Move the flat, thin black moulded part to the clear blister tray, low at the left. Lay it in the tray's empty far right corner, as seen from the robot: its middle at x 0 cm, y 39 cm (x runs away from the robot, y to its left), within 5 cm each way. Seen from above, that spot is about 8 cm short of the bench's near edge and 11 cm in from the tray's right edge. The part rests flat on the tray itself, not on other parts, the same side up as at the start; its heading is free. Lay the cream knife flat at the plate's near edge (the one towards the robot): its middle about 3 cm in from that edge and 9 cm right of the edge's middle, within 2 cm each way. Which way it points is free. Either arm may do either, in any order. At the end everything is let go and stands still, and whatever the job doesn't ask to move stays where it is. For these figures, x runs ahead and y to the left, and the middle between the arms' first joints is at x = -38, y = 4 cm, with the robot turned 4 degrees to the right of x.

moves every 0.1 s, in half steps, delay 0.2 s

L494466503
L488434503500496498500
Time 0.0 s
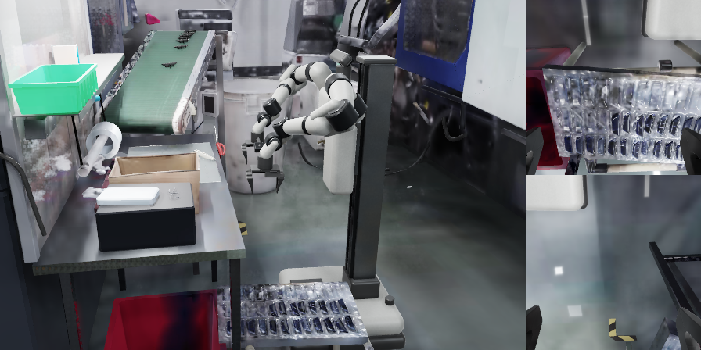C520 R493671757499600500400499491089e541585817 L501670669499600500600501509089e559584618

L475402508500496500490
L464392503498494500490e496438518
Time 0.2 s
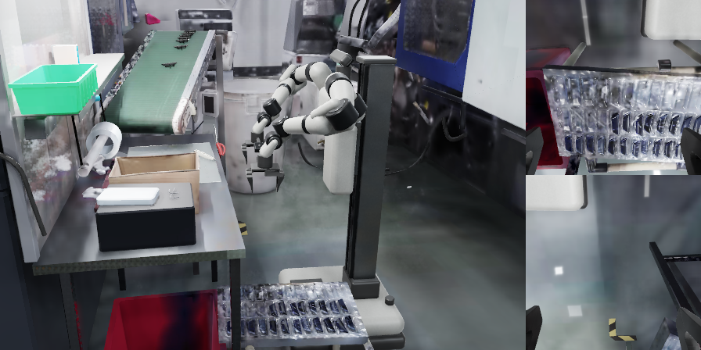C520 R493671757499600500400499491089e541585817 L500665670500600501600500508089e559582618

L455398512498494498488e482442524
L436400518500494502494
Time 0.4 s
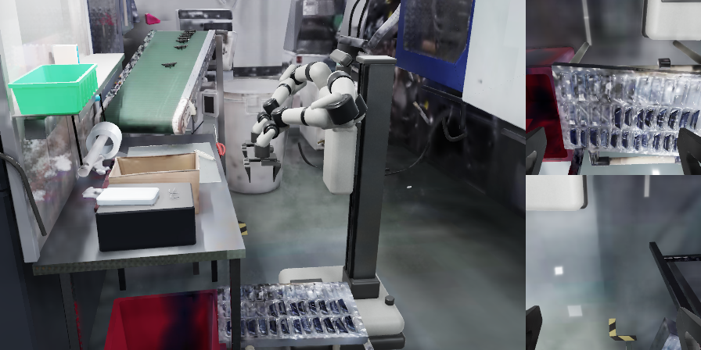C520 R493671757499600500400499491089e541585817 L497654670499600501599501511079e559577620

L425420531502496500490
L415434532500496498494
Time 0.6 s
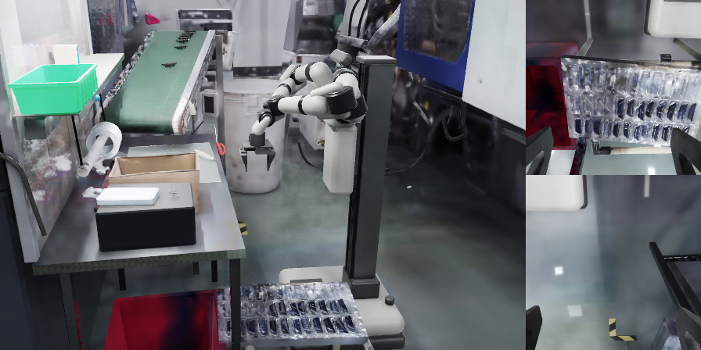C520 R493671757499600500400499491089e541585817 L491645672499600500599501512073e556572622

L419458533500496498491
L425474531500498500494
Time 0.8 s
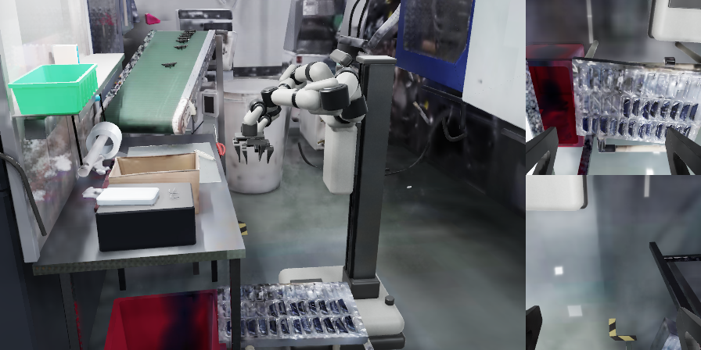C520 R493671757499600500400499491089e541585817 L482638674500600500599500514066e550571625

L431486528
L458492518e467490531
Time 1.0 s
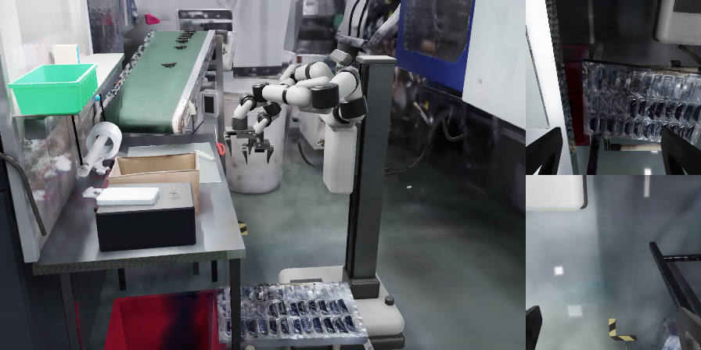C520 R493671757499600500400499491089e541585817 L475635677499600500599501515060e544572629

L456494522500498500494e467490535
L441498525500496500494
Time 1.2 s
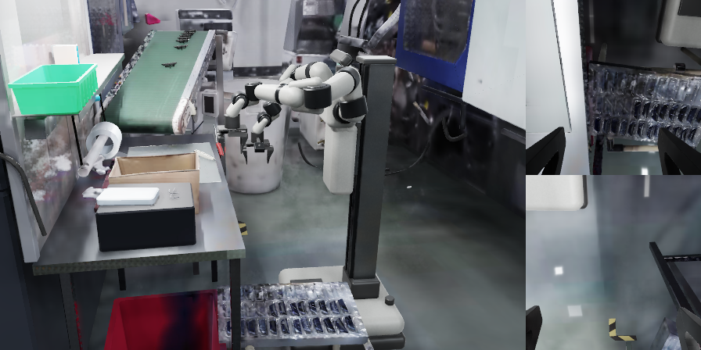C520 R493671757499600500400499491089e541585817 L469634679500600500599500516060e540571632

L427504529
L460504524
